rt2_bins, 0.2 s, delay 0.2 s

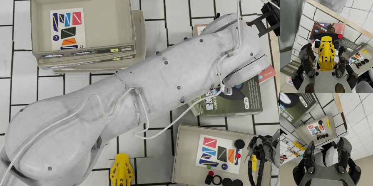R 253 -239 164, 8 -5 -100, -47 -88 0, 77. L 480 -202 153, 31 -30 -90, -87 -48 -13, 82. Camera 213 25 940, 22 -1 -97, -4 -100 0

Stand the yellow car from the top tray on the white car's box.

0 128 128 128 128 128 128 90 128 125 114 128 127 128 166
